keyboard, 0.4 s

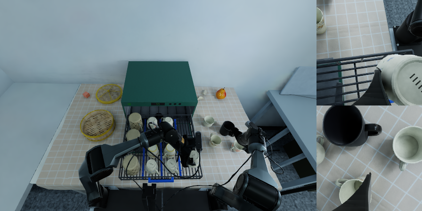R 462 749 347, 20 93 31, 58 14 -80, 85. L 170 662 227, 58 80 -16, -15 -9 -98, 58. Camera 897, 1 78 62, 100 -2 0

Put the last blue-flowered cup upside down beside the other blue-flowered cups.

R> d15 f15 s1 k3 q3 l1 L> d1 f14 s8 i3 e5 j2 x13
